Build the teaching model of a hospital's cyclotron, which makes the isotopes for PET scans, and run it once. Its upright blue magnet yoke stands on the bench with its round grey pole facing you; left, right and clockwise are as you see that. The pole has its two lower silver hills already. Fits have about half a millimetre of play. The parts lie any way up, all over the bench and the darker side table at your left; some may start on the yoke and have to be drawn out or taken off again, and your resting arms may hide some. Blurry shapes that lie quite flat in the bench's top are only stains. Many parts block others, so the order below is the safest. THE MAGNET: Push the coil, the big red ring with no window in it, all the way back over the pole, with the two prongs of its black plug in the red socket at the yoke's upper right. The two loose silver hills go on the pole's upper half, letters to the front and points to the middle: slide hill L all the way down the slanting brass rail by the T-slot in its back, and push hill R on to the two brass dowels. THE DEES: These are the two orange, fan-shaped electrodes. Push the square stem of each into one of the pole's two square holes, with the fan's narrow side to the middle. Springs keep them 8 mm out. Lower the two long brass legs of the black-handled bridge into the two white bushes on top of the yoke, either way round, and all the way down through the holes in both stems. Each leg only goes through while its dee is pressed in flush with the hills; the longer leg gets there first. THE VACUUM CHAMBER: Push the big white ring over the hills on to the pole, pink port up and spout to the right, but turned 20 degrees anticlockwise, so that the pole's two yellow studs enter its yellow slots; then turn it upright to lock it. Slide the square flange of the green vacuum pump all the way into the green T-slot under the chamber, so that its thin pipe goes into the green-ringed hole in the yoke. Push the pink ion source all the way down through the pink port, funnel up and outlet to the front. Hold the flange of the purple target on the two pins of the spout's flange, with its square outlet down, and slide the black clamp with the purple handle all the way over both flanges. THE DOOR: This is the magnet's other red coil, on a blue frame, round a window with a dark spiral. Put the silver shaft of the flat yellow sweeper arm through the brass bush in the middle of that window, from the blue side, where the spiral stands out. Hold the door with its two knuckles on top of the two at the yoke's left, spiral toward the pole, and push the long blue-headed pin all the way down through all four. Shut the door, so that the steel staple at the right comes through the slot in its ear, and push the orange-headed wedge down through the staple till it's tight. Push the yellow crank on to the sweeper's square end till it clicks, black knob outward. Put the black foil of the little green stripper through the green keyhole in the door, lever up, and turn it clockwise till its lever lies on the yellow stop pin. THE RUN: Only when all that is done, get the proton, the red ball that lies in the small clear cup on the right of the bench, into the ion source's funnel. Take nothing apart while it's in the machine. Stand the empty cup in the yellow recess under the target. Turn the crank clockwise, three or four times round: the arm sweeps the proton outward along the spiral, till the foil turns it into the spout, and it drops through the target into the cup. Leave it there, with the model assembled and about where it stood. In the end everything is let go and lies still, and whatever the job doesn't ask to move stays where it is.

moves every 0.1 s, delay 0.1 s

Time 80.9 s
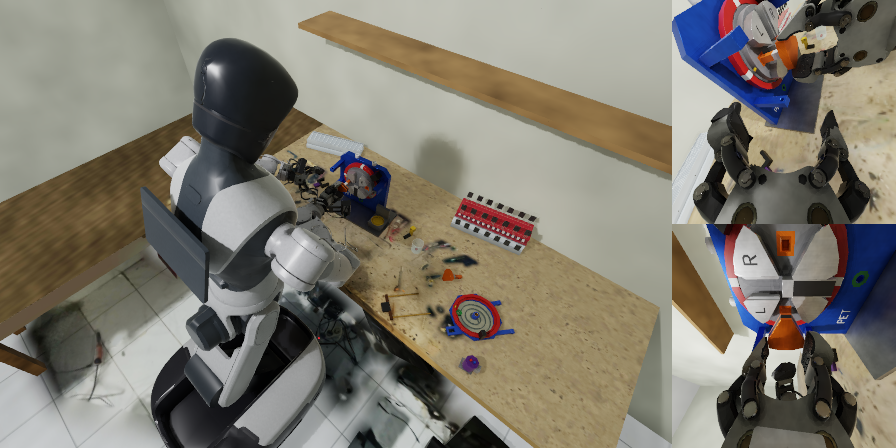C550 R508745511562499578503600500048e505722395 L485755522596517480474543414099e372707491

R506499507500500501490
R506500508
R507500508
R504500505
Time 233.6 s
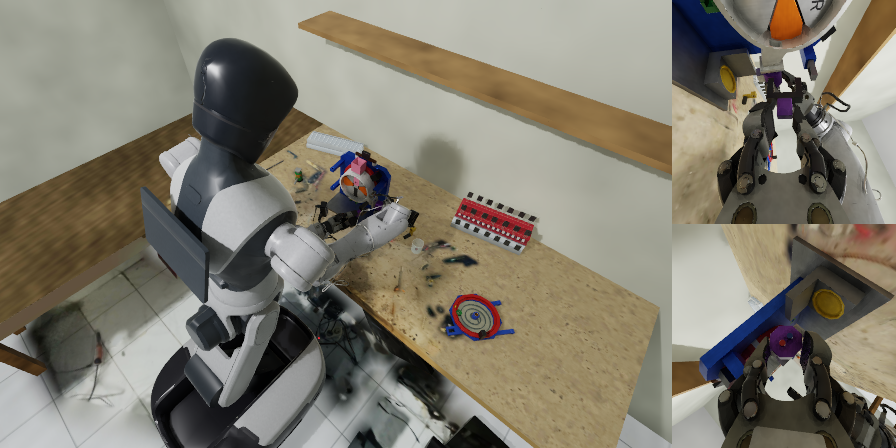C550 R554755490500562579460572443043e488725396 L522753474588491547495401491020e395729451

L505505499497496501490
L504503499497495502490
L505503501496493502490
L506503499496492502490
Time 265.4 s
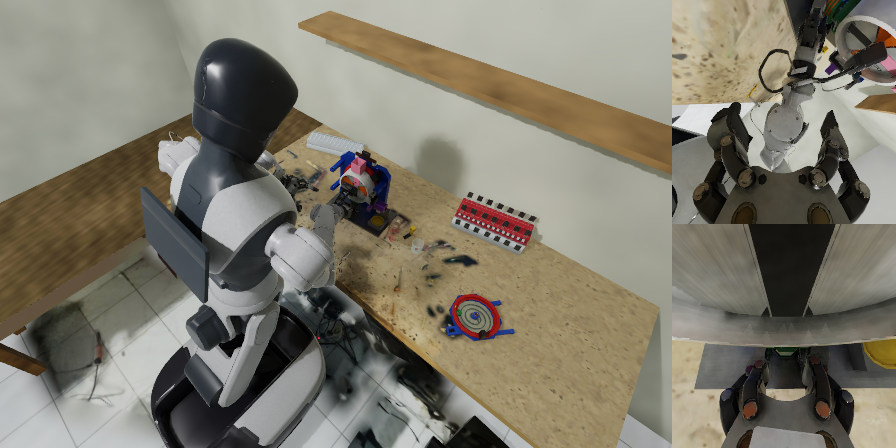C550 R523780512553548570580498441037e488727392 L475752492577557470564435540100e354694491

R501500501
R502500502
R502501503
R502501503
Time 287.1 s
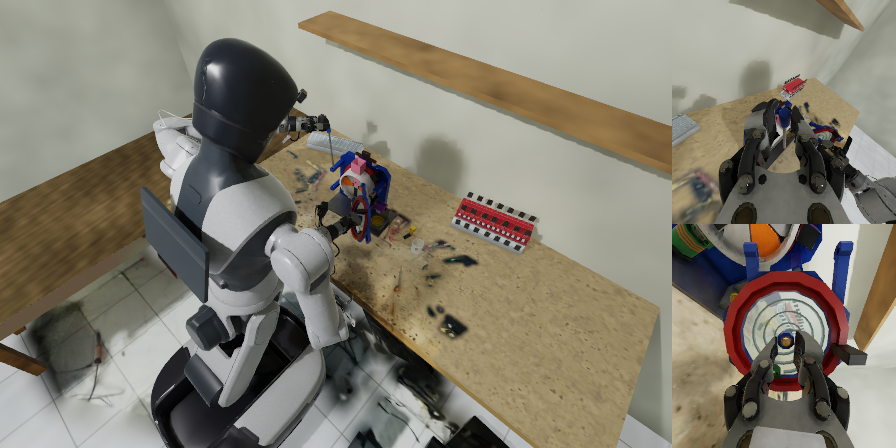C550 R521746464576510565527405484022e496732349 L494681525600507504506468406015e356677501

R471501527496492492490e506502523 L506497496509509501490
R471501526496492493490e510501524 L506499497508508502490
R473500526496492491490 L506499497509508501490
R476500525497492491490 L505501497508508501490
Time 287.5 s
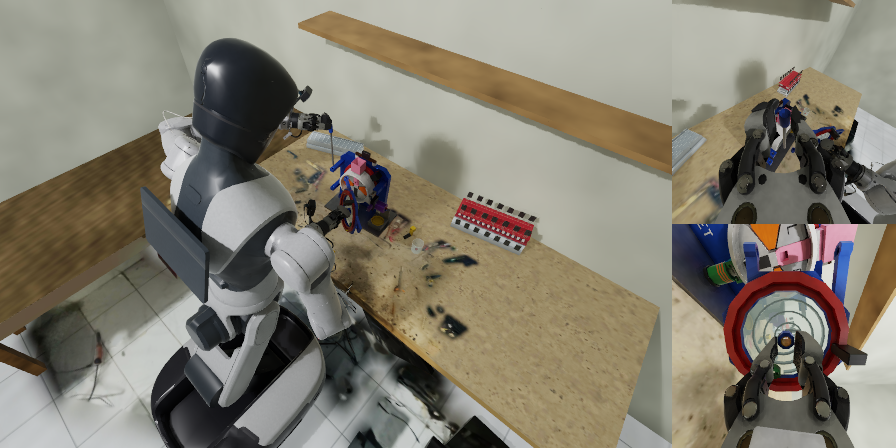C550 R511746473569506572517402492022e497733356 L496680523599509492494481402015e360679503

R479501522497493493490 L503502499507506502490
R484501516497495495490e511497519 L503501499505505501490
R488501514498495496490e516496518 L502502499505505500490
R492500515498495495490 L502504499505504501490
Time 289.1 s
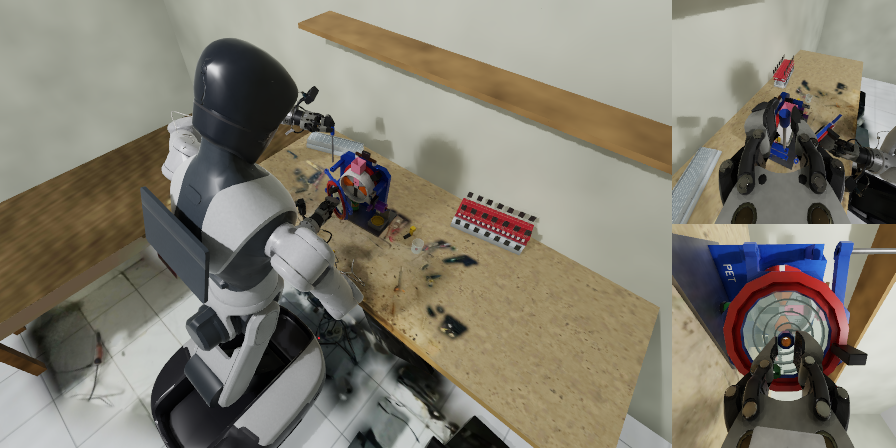C550 R501748488555501584499400502022e506730371 L498682522596516478477500403015e366680506

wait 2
R504500506
R508501512
R507500509
R507500508
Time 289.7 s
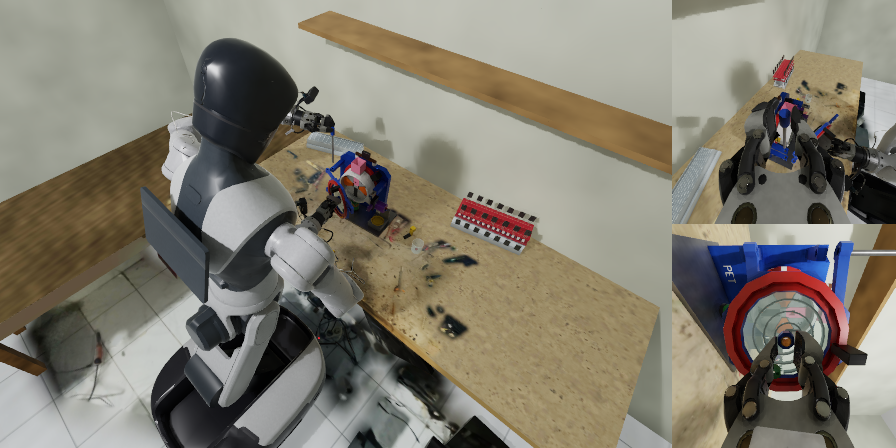C550 R503749490555501584499400502022e507729372 L498682522596516478477500403015e366680506

R506501509
R508499509e505496511
R505499505e505496509
R503499505
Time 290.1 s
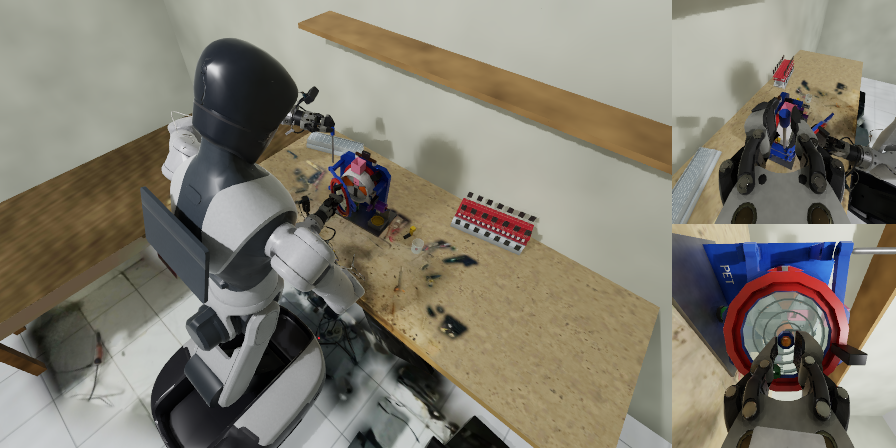C550 R505749493555501583499400502022e507728375 L498682522596516478477500403015e366680506

R503501505500501499490
R504501506
R504500506
R505500506
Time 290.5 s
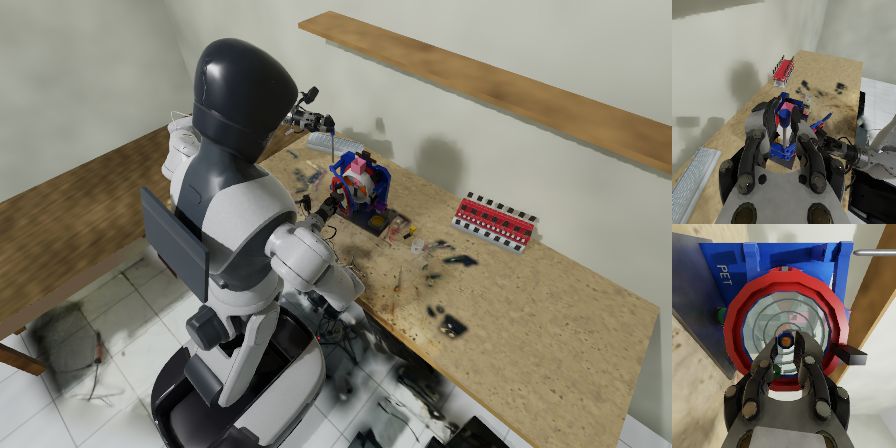C550 R506750495556500583498400502022e507728377 L498682522596516478477500403015e366680506

R504500504
R502500501
hold
hold
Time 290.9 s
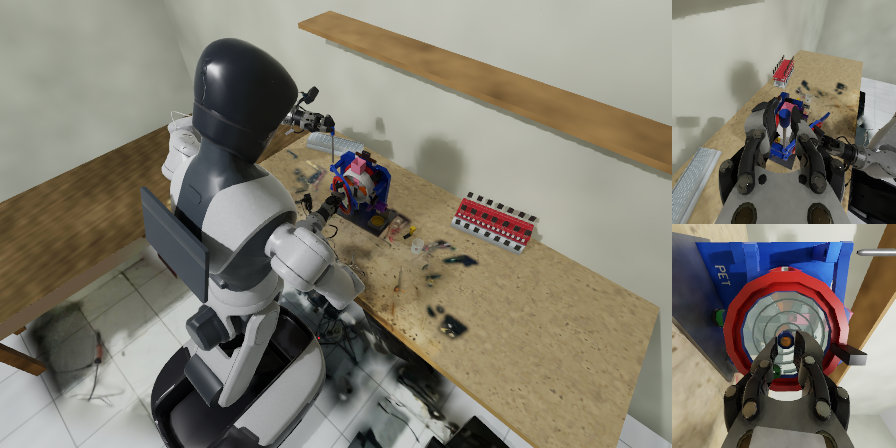C550 R507750496556500583498400502022e507728378 L498682522596516478477500403015e366680506

R501501500
R501502500
R501501500
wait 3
R501501501 L500503500500501500490
R502501501 L500505500499502500490
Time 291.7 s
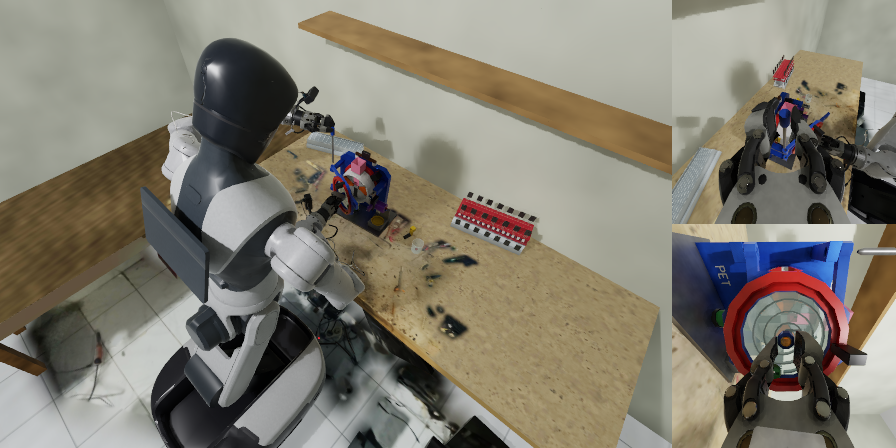C550 R507750497556500583498400501022e507728378 L498682522596516477477500403015e367680506

L500505501
L500505501
L500506500499501500490
L500505500
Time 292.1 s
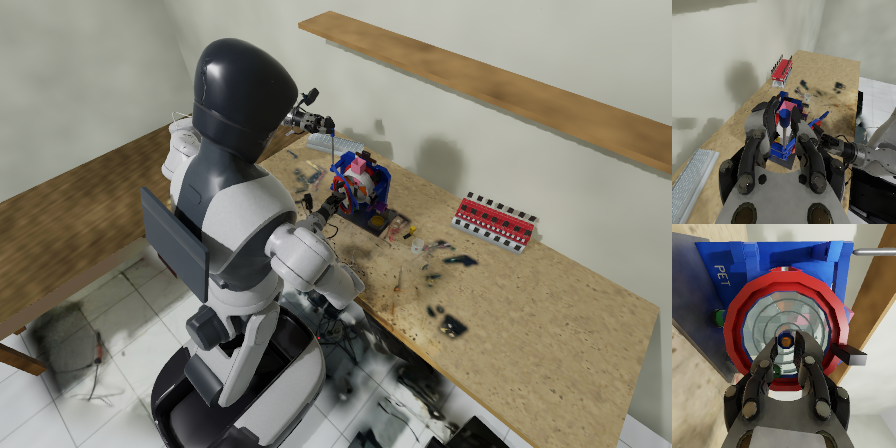C550 R508750497556500583498400501022e507728378 L498684522596516475475499403015e367681506

L500502501
hold
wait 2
R500501499501500500490
hold
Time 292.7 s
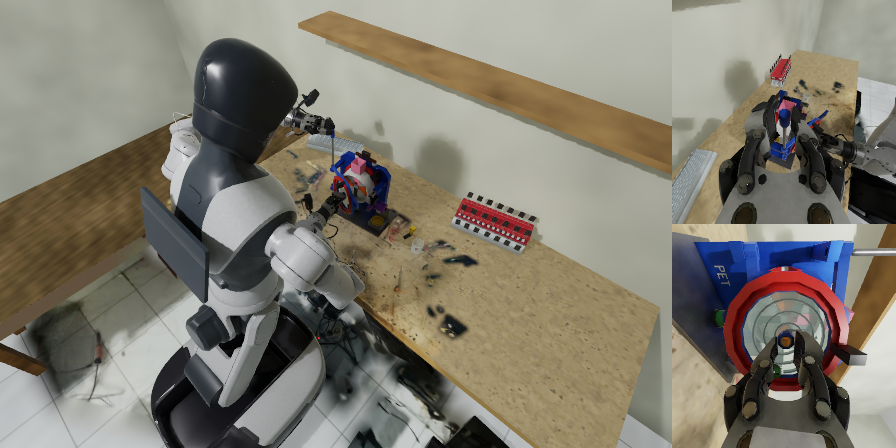C550 R508750497556500583498400501022e507728378 L498685522595516475475499403015e368681506

hold
R498500499
R498500499
hold
L500501500
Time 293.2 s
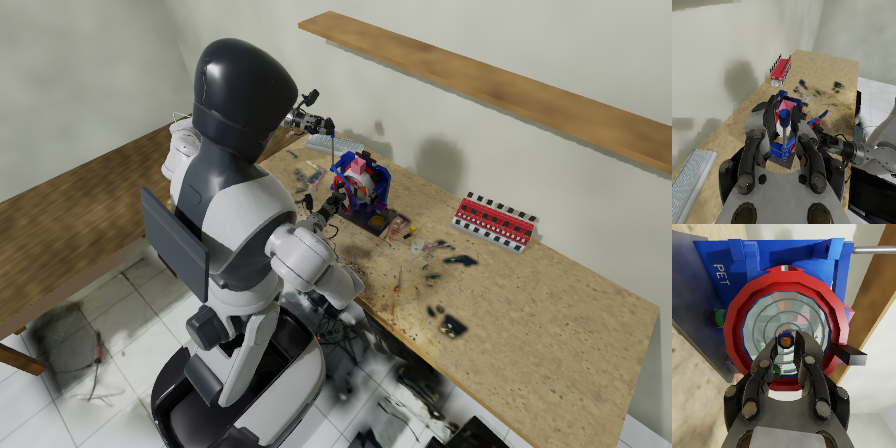C550 R508750497556499583498400501022e507728378 L498685522595516475475498403015e368681506

L501501500500501500490
L501502500
L501502500
L501503499
L501505499
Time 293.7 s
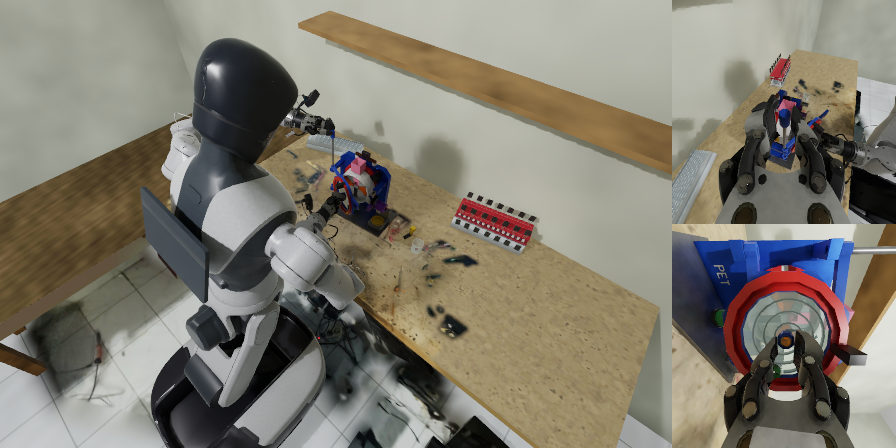C550 R508750496556499583498400501022e507728378 L498686522595516474474499403015e368682506

L500506500
L500506500
L500504500
L500503500
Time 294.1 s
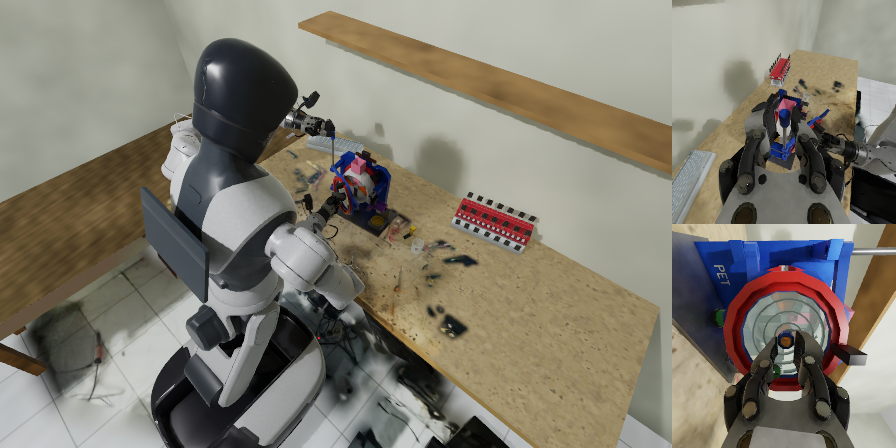C550 R508750496556499583498400501022e507728378 L498687522595515474474499403015e368682505

hold
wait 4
L499502500500500501490
L498504501501500502490
L498505501
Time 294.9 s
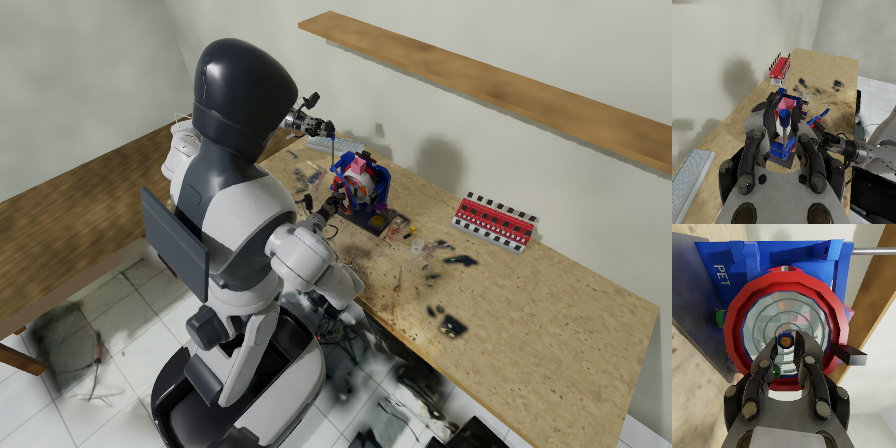C550 R508750496556499583498400501022e507728378 L498688522595516474474498404015e368683505

L498504501
L499505501
L499506501
L500506500
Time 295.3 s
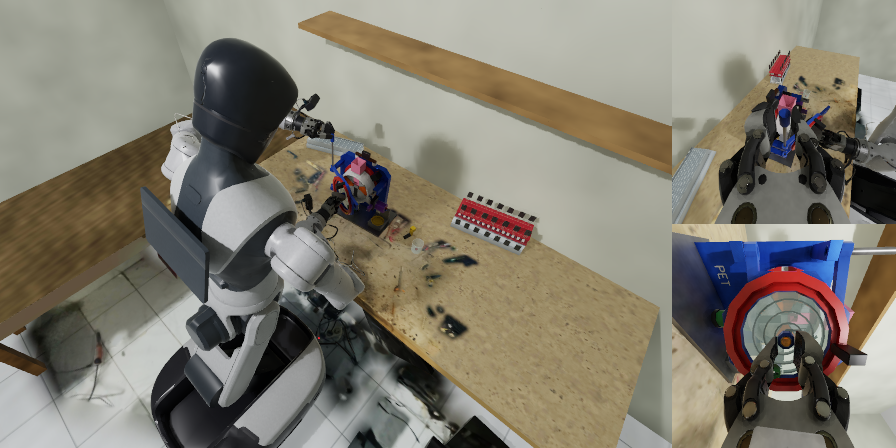C550 R508750496556499583498400501022e507728378 L497690522595517474474499404015e368683505

L500506500
L500508500
L499510501
L499509501
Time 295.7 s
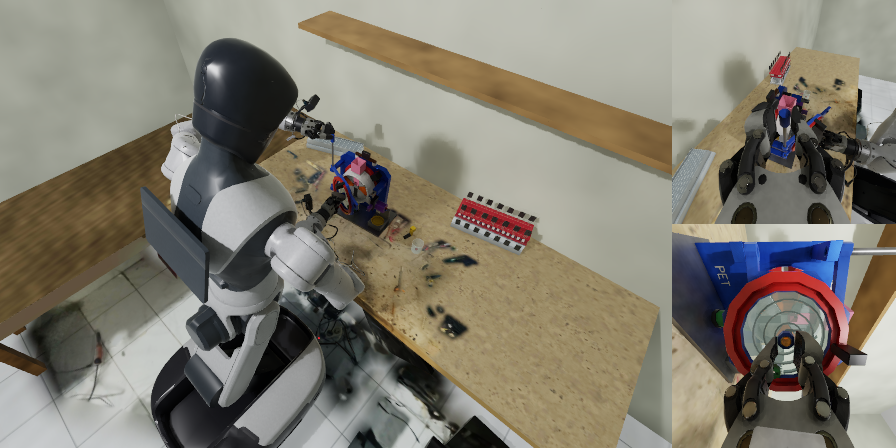C550 R508750497556499583498400501022e507728378 L498690522595516474474499404015e368683505

L499508501
L500503500
L500502500
L500502500
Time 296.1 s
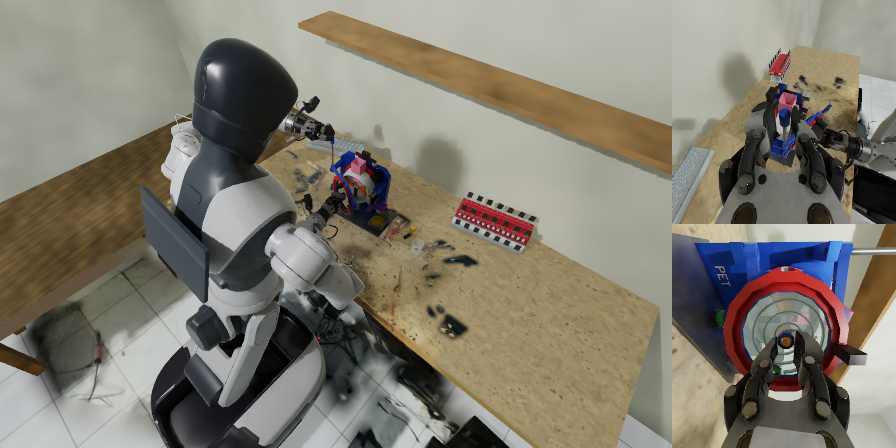C550 R508750497555499583498400501022e507728378 L497692522595517474474499404015e368684505

hold
L499507500
L499512501
L499515501
L499514500
L499515500
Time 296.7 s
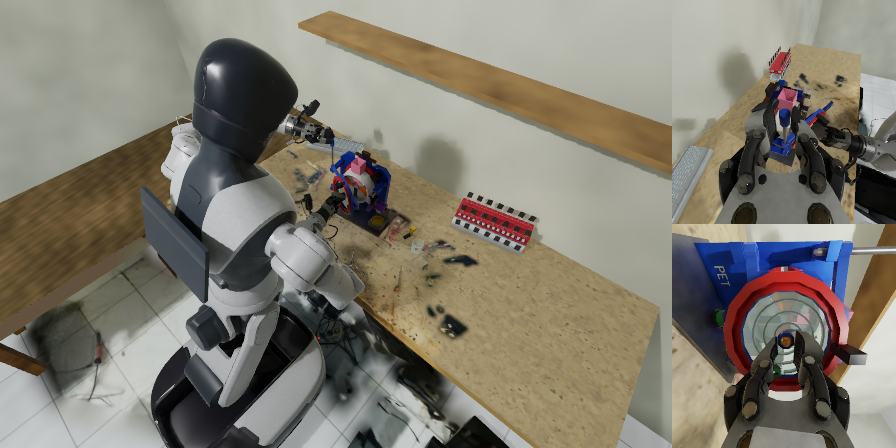C550 R508750497556499583498400501022e507728378 L497697523595517474474499403015e368685504

L500514500
L500513500
L500512500
L500512500
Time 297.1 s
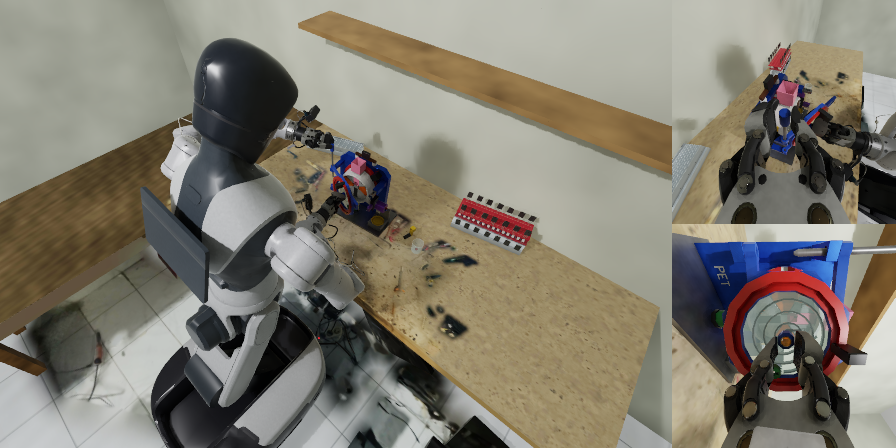C550 R508750497556499583498400501022e507728378 L497702523595518474474499403015e368687504

L500513500
L500513500
L500513500
L500512500
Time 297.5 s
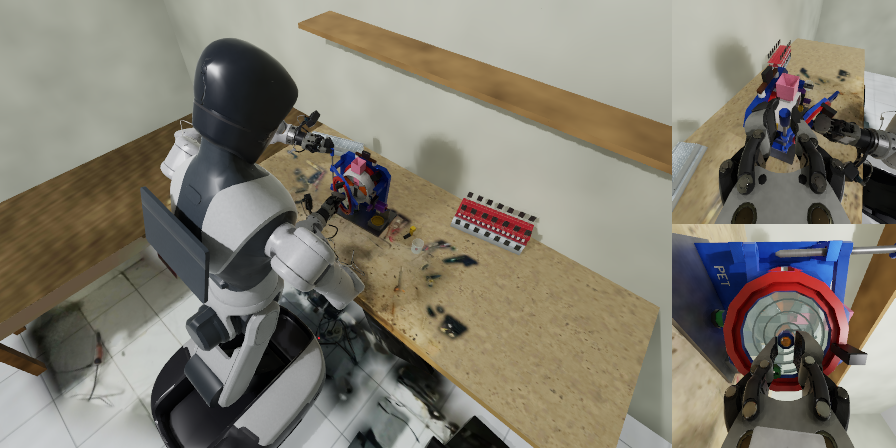C550 R508750497556499583498400501022e507728378 L497708522595518474474499403015e369689503

L501512500
L501507500
L500504500
L500503500e501496503
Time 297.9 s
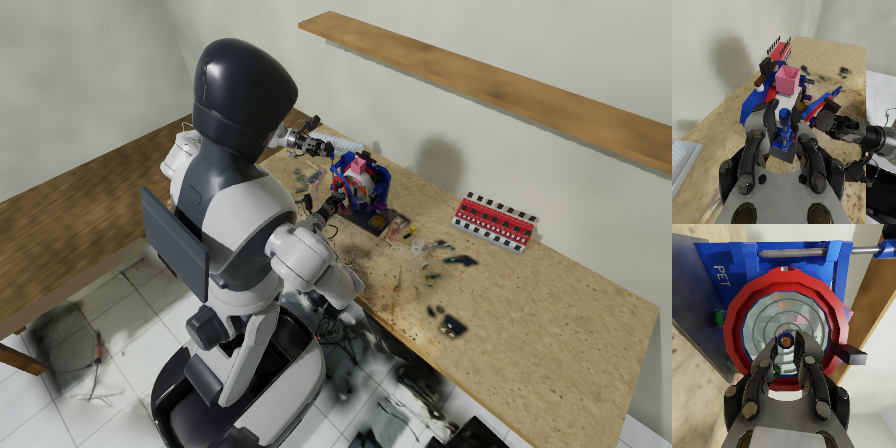C550 R508750497556499583498400501022e507728378 L497712522595518474474499403015e370690502

L500504500e501496503
L500504500
L500505500
L500507501
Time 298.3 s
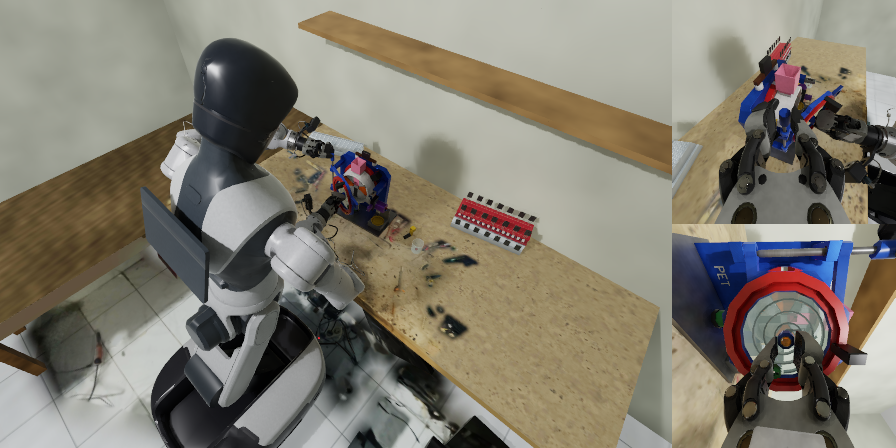C550 R508750497556499583498400501022e507728378 L497714522595517474474499403015e370690503

L499508501
L499508500
L499506500
L499504500
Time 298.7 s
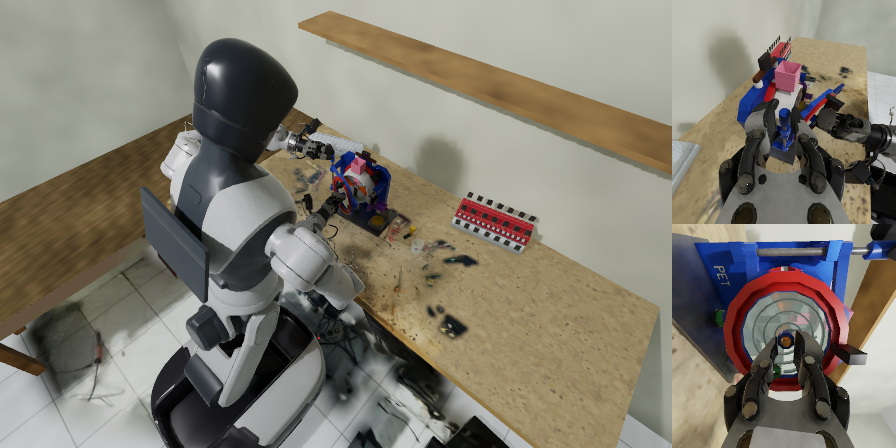C550 R508750497556499583498400501022e507728378 L497716522595517474474499404015e371690503

L499503500
L499502500
L499502500
L499502500
L499502500
L499502500
L499502500
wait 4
L499503500
L499505501
L499507501
L499508500
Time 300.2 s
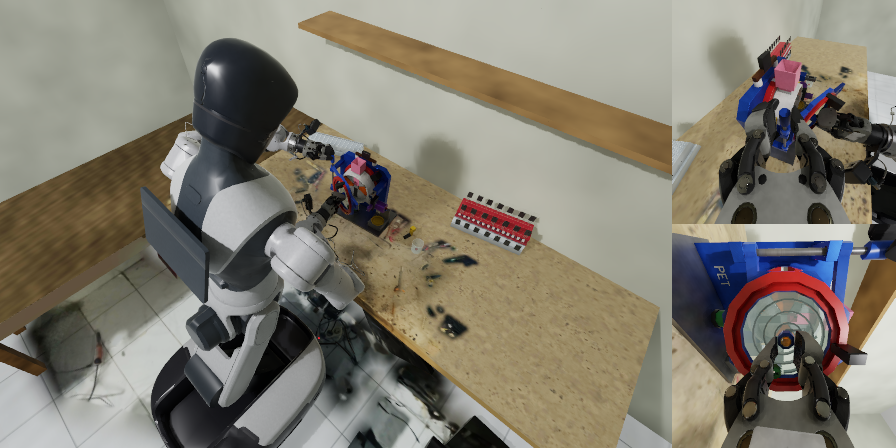C550 R508750497556499583498400501022e507728378 L497717522595517474474499404015e371691503

L499507500
L499508500
L499509500
L499510500
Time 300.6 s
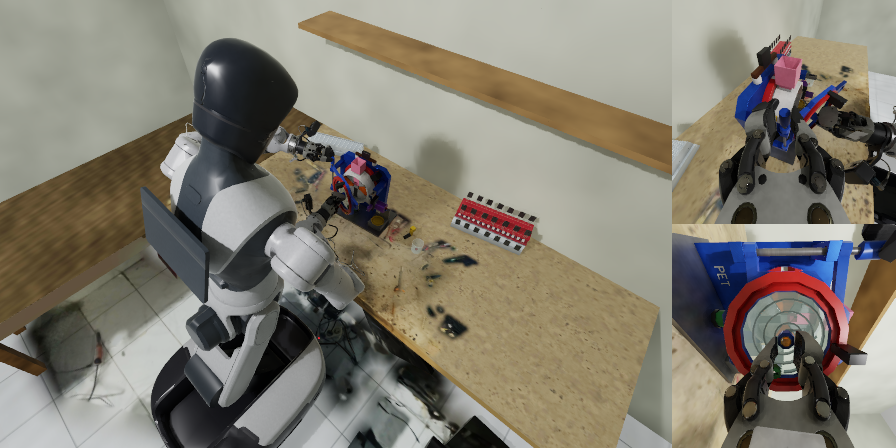C550 R508750497556499583498400501022e507728378 L497719522595516474474499403015e371691502

L499506500e502496503
L499503500e501495503
hold
hold
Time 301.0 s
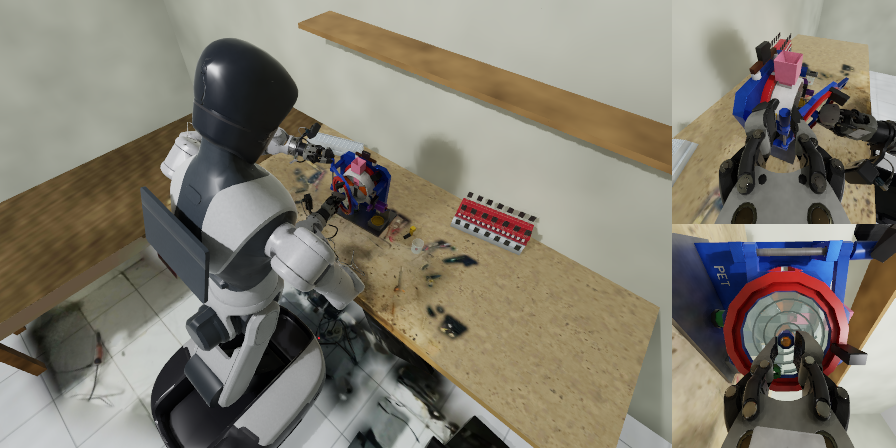C550 R508750497556499583498400501022e507728378 L497720522595517474474499403015e371691503

hold
L499503500
L499505500
L499507500
L499508500
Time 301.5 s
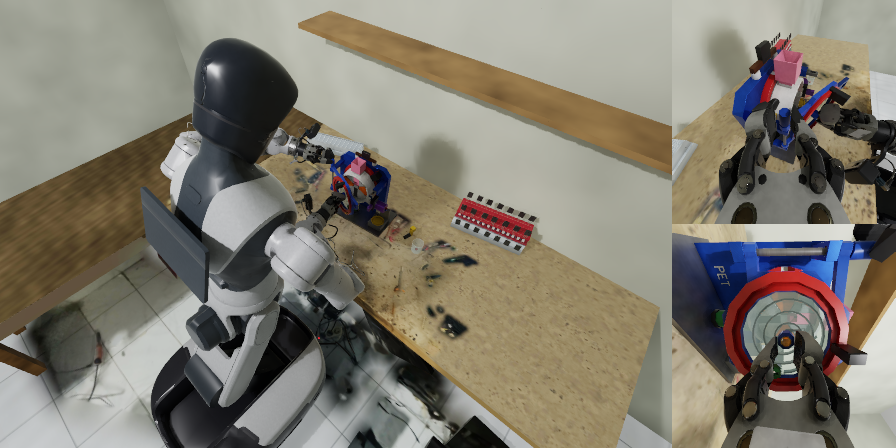C550 R508750497556499583498400501022e507728378 L497721522595517474474499403015e372691503

L499505500
L499505500
L499505500
L499505500
L499505500
L499505500
L499505500
L499505500
L499505500
L499505500
L499505500
L499505500
L499505500
L499503500
L500501500500500500490
R500500500500500500514 L500501500500500500514
R500500500500500500511 L499502500500500500511
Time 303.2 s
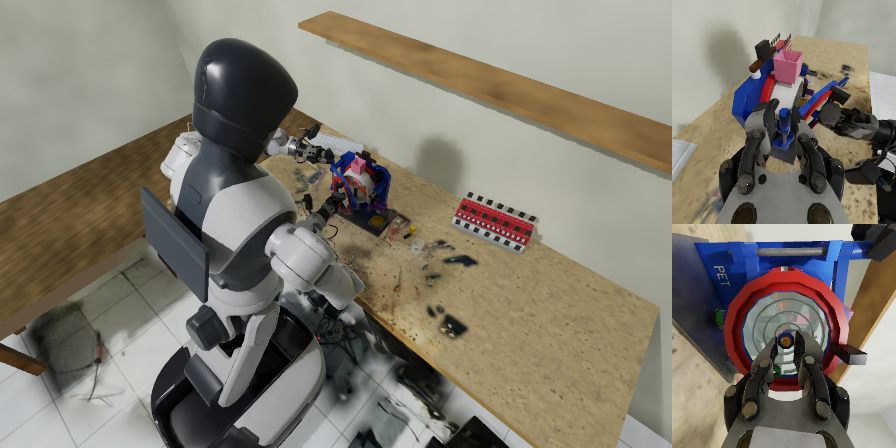C550 R508750497556499583498400501022e507728378 L497721522595516474474499404015e372692503

R500500500500500500509 L500501500500500500508
L501495500
L501495500
L501496501
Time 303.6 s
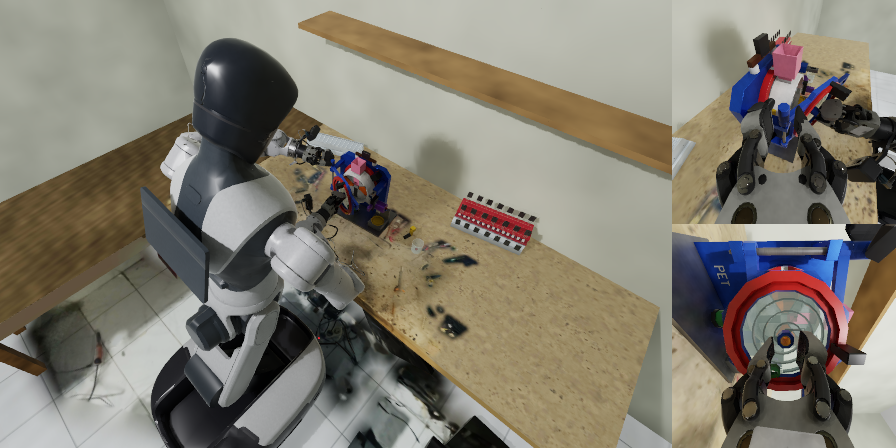C550 R508750496556499583498400501032e507728378 L497723522595517474474499403024e372692502

L501497501
L501498500
hold
hold
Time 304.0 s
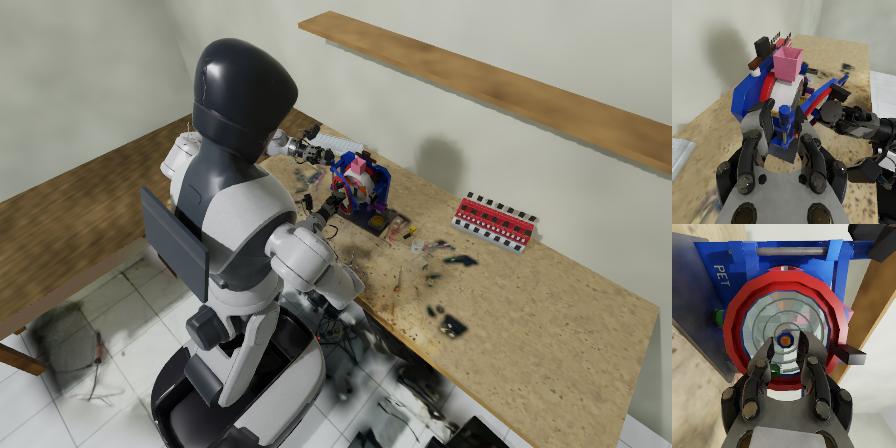C550 R508750496556499583498400501032e507728377 L497722522595517474474499403024e371691502

hold
R492500489 L487497504
R484500478 L474495508
R478502472499497501500 L468499507502501503500
R479502472498495502500 L470502501503503505500
R484494473497491505518 L483509487505504506500
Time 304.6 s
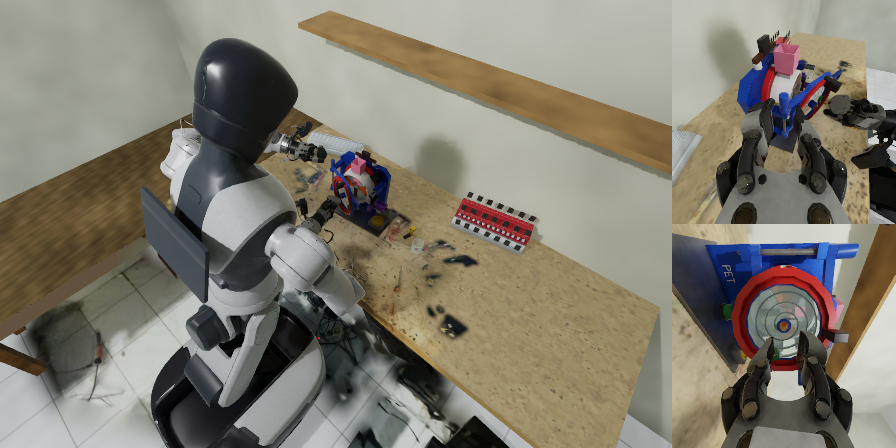C550 R502749488554500584499400501032e509728371 L488720524594518473472500404024e366688502

R487487475496486508518 L494516475506504507500
R493478477496484508523e541480469 L501519467505505507500
R498474479495485507514e542474472 L502519469505504507500
R501468484496485507514 L503519469504504508500
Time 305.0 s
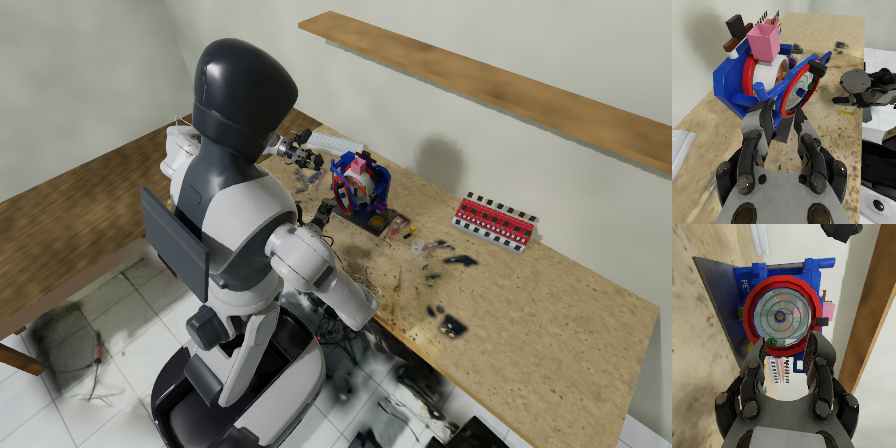C550 R496744479536511593509401508057e520723359 L486726515591529470467505406024e362685502

R503467485497485507508 L502519469504504508500
R507466487497486506516 L502517469504503508500
R508466488496487506513 L501517468504504508500
R508464489497487506514 L499517468504504509500
